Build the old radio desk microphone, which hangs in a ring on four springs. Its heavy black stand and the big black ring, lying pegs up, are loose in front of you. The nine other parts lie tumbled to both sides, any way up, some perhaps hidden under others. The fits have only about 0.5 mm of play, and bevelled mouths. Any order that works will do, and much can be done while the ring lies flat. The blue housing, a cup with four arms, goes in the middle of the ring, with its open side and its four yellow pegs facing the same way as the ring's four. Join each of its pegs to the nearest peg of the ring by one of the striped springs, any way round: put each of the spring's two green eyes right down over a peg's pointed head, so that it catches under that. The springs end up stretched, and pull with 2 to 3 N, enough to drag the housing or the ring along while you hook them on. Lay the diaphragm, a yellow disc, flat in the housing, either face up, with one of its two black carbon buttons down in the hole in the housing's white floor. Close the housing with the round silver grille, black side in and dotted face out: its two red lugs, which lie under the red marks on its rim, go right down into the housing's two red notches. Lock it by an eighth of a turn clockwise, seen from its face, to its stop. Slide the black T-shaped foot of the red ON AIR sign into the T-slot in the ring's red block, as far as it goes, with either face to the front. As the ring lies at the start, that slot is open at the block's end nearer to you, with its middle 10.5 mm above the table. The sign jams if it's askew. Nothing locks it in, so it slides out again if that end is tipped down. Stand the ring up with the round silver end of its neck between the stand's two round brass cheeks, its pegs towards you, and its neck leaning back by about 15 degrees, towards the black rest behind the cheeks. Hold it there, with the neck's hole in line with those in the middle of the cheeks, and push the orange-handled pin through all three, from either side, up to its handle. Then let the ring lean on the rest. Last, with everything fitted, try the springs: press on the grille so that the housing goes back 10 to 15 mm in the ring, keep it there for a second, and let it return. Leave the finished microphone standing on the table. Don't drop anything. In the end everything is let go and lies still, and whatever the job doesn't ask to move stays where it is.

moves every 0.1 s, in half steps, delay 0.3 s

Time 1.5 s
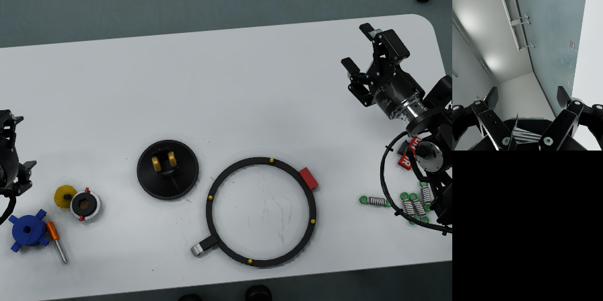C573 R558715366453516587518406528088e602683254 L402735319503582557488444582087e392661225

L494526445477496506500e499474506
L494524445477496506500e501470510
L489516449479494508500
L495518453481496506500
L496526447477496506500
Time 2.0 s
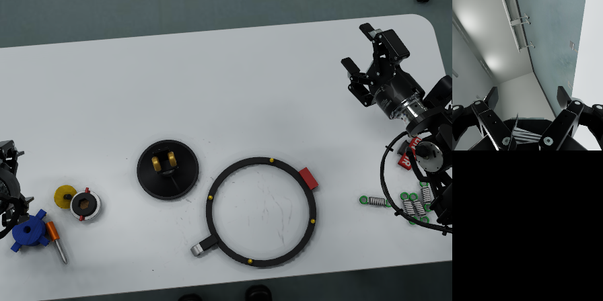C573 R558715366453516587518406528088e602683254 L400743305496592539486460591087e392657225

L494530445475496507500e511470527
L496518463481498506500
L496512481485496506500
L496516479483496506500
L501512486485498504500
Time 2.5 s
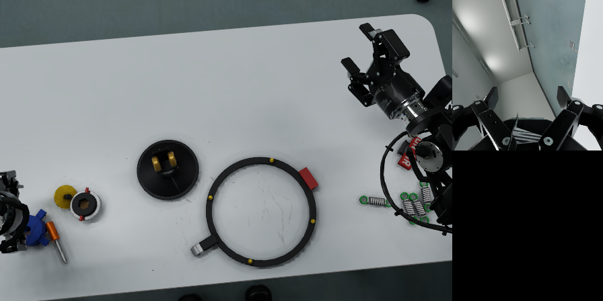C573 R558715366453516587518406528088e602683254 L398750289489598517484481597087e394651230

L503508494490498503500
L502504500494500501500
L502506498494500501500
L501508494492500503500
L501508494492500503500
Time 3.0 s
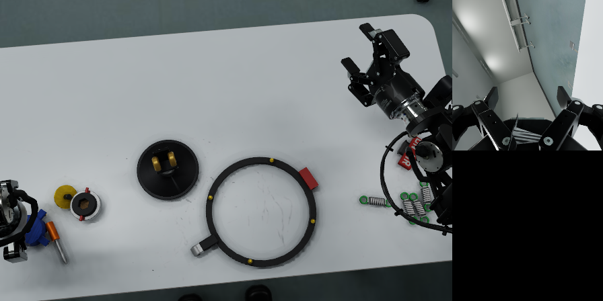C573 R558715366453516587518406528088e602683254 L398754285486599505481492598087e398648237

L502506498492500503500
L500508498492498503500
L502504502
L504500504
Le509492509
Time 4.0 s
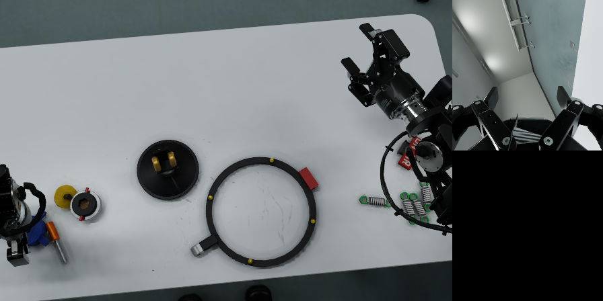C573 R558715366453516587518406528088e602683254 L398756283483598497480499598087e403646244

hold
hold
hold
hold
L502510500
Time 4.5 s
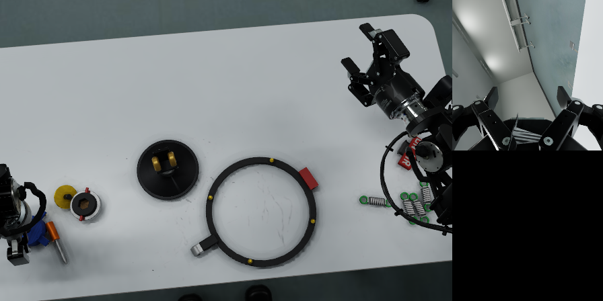C573 R558715366453516587518406528088e602683254 L397757282483598497480499598087e404647245

L502518500
L502528496
L502532496498502498500e520512520
L502522496498502498460e518504518
L499504506500502502460
L501498506500500500460
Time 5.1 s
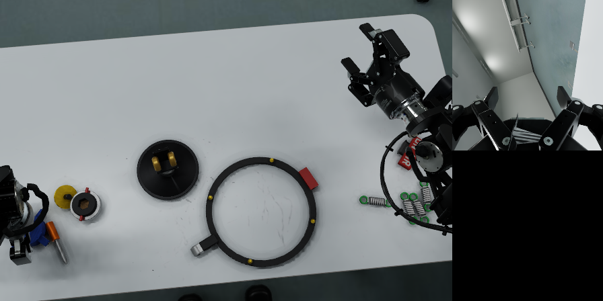C573 R558715366453516587518406528088e602683254 L398762281484599496480500598087e405648246

L500500500500500500460
L500500500500500500460
L500500500500500500460
L500486498
L498472498
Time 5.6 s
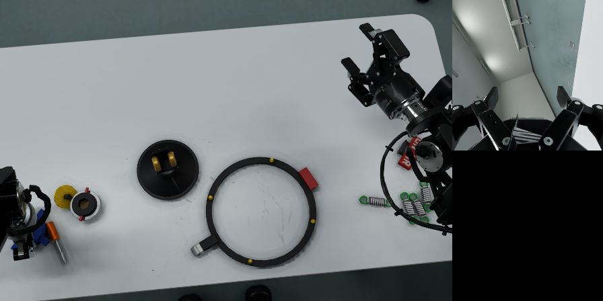C573 R558715366453516587518406528088e602683254 L398762282484599497481500598061e406648247

L498456502
L498448504
L498466504e508464501
L498486504e511480507
L503494506
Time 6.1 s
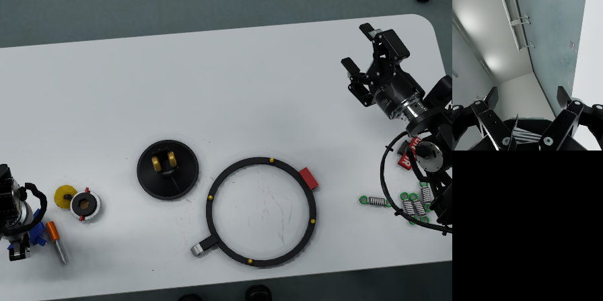C573 R558715366453516587518406528088e602683254 L398755282484599496480501598061e406644246

L506498505
hold
hold
hold
R493494493502494498500 L508494503503500492490
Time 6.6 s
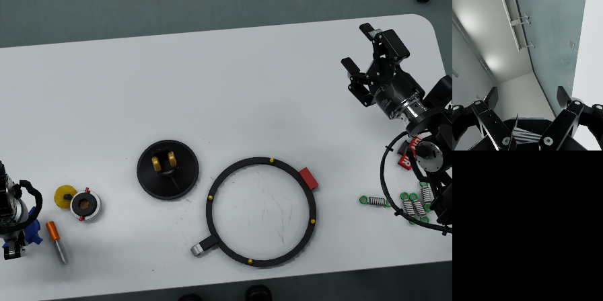C573 R557715366452516586518406528088e603682254 L398753282484599497481500598061e405640245

R487490487504488498500 L513488505506500485490
R476482475509478495500 L521478506509498475490
R468478464513470493500 L531470507512498467490e483474472
R460482458511470493500 L537468510512496467490e488472477
R457490453509474495500 L540466516511498471490
R462490460508480497500 L535474512508500479490
R462496458506482497500 L539476510506498479490
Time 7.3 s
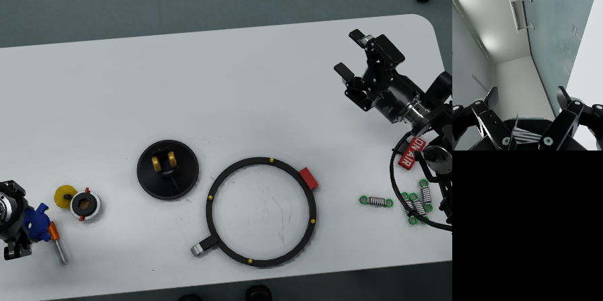C573 R548710358434512575508403523088e604681253 L407747284510599505480497598061e402637240

R455496451509478495500 L557472512507498475490
R451498447509478495500 L559472514509498477490e502486496
R453498449506480497494 L559474514509500477490e506484501
R451498447506478497494 L563470517509502477490
R453496449509478495500 L563472517509500477490
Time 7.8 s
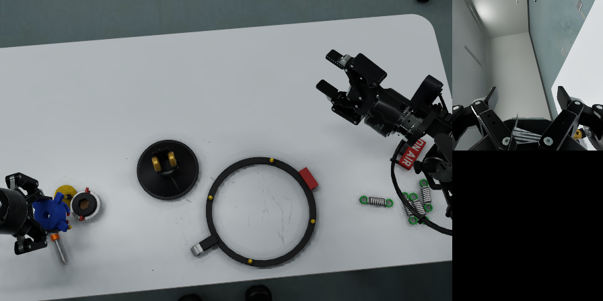C573 R538709347423509563502401516088e606680252 L419741287529595512477495597061e400634237

R453496449509478495500 L563472515509498477490
R451496449506478497500 L563474515507498477490
R451496449506478497500 L563474513507500475490
R451494449508478497500 L563476511507500475490
R449492448508478497500 L563476511507500477490e505502509
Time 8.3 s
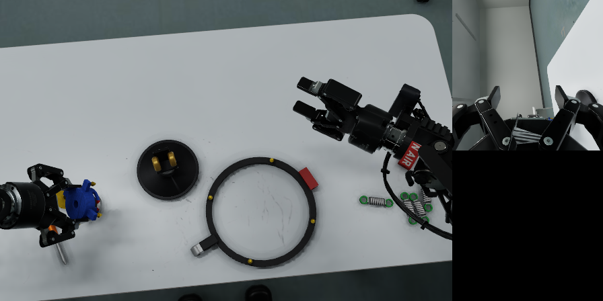C573 R524708332412509546494401509082e607680251 L437733293551584519476492597061e401633237

R447494448508478497500 L563476511507500477490e507502511
R449494448508476497495 L565474513507500477490
R451494449506476497495 L565474513507500475490
R451494453508478497500 L563478511507500477490
R456500457508478497500 L563478511507500477490
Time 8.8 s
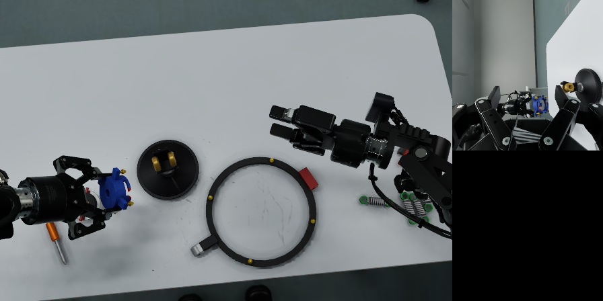C573 R512707319404510528490401500080e605680253 L454725297568569525473491596061e401635238

R464504462508476497500 L567476511507500475490
R469506469508478497500 L565478511507500477490
R474506477506480497500 L565478509507500477490
R478508482506482497500 L565476509507500475490
R481508486506484497500 L563480509505500474490
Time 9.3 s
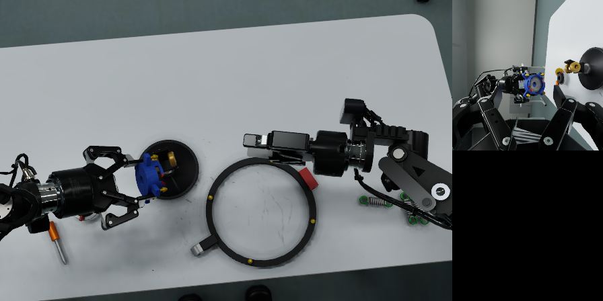C573 R503708310401512511487401490078e602680256 L469718301580552530471490595061e402639241

R489504491502492498500 L557484508505500474490
R494500497 L547490509507500477490
L538494506506500481490
L526498505503500486490
L522500504504498484490
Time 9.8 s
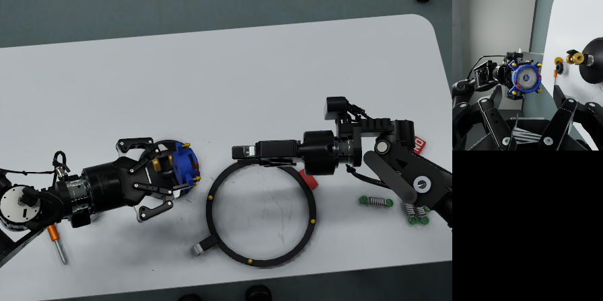C573 R500709307401514501486402486078e598680260 L485712304590530533469490594061e405646245

L520502504504498480490
L518506502502500482490
L516508502503500486490
L510506501503500492490e499534494
L510506501501500490490e497542490
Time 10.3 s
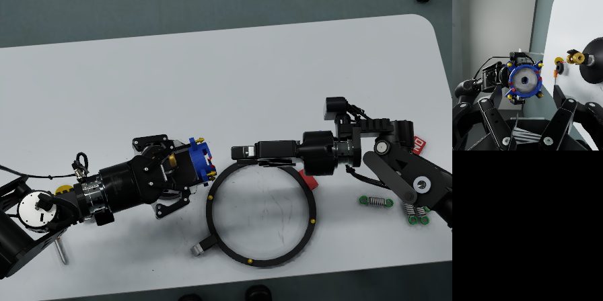C573 R500709307401514501486402486078e598680260 L491710305593513534467491594061e407656248

L508508503501498486490
L510510499504498484490
L510506499503500488490
L504508498
L500504500e497516492
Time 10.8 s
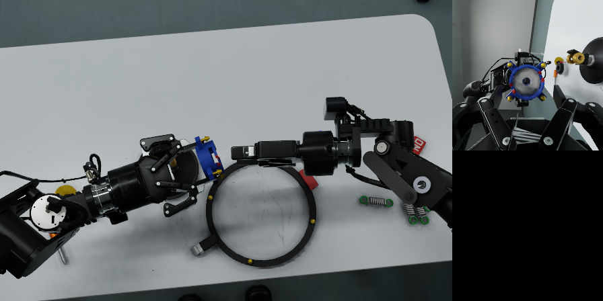C573 R500709307401514501486402486078e598680260 L494710306594502535465491593061e408663247

Le495512491
L496506500
L496506500
hold
hold
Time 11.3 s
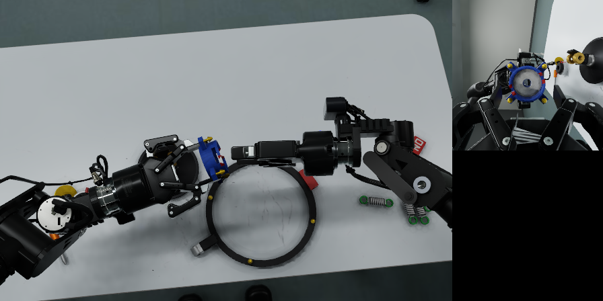C573 R500709307401514501486402486078e598680260 L495711306594500535465492593061e409667247

hold
hold
hold
R488504501500498502500
R476506501
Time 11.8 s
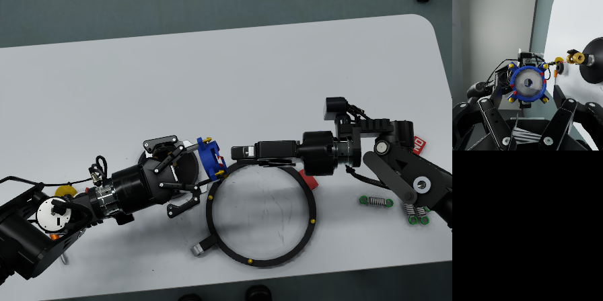C573 R500709307401514501486402486078e598680260 L494711306594500535465491593061e408667247

R480504500
R482500502
R482500502
R480500500
R482500500
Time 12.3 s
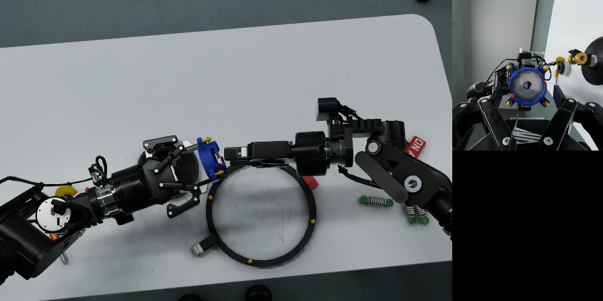C573 R496710307401513501487402486078e595681261 L494711306594500535465491593061e408667247

R484500500
R484500500
R484500500
R488500501
R494500501500500502460
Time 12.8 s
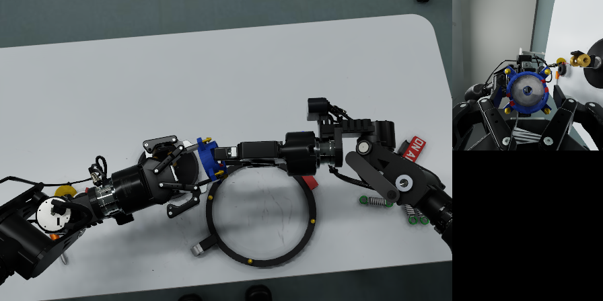C573 R492711307401513500487402486078e593682262 L494711306594500535465491593061e408667246

R498500502500500500460
R500500500500500500460
R500500500500500500460
R500498500500500500460
R500498500500500500460
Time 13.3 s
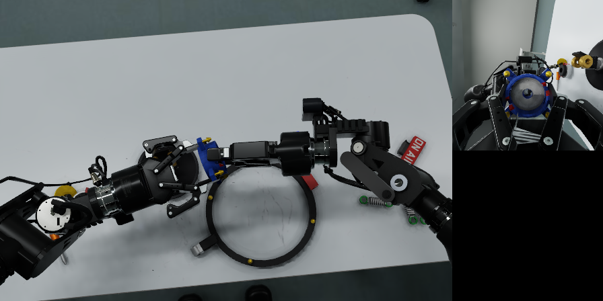C573 R491711307401512500488402486061e592683262 L494711306594500535465492593061e408667246

hold
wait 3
L500500500500500500517
L500500500500500500517
L500500500500500500514
hold
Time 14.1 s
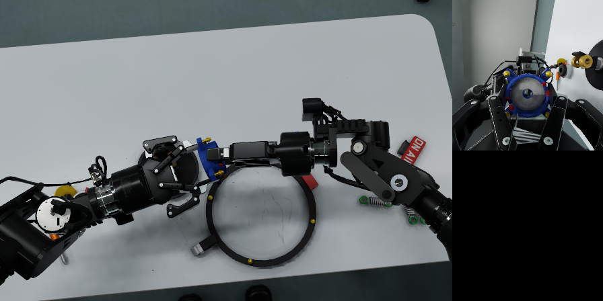C573 R491711307401513500488402486061e592683262 L494711306594500535465492593062e408667246

hold
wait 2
R508500501 L490500495
R514500501 L481500492
R512500501 L483500494
R510500501 L485502494
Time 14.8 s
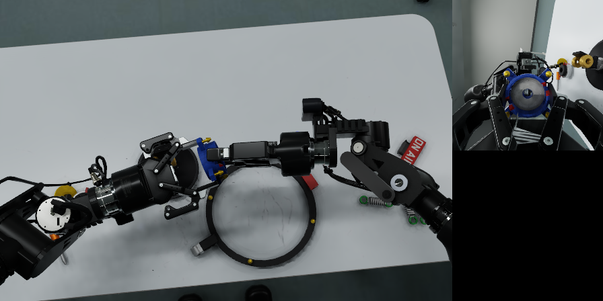C573 R491711307401512500488402486061e592683262 L494711306594500535465491593076e408667246

R510500499 L487500493e486514480
R510500499 L487500495e484516478
R510500499 L483506492
R510498499 L485506492
R510500499 L487502495
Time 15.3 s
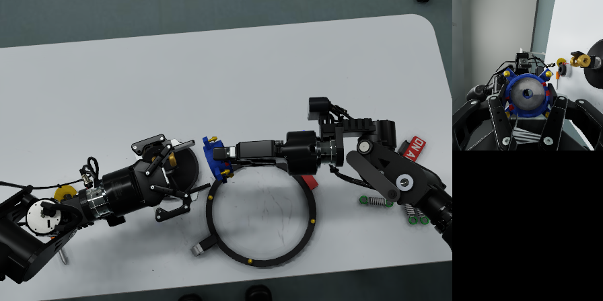C573 R494710307401512500488402486061e594682261 L490710304594500535465491593076e405668243

R506500499 L490500497
L496500500
hold
hold
hold
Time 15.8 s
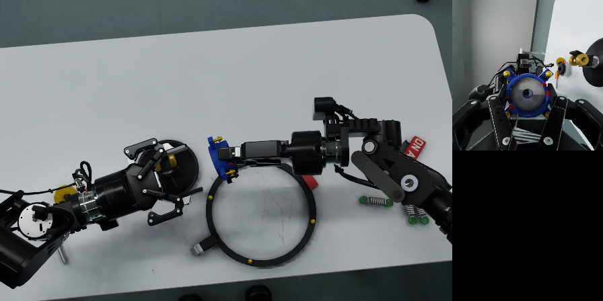C573 R495710307401512500488402486061e595681261 L487711303594500535466491593076e403667241

R504504498503500492490 L494500499499502506500
R508508497506498485490 L488502499499504512500
R513512493511498475490 L478502498497506524500
R515518490516498467490 L472504497496510534500
R519526488516496465490 L462504502500510536500
R519532488516496465490e519456508 L456508501500510536500
R519538488516496465490e515460508 L448520498498510536493
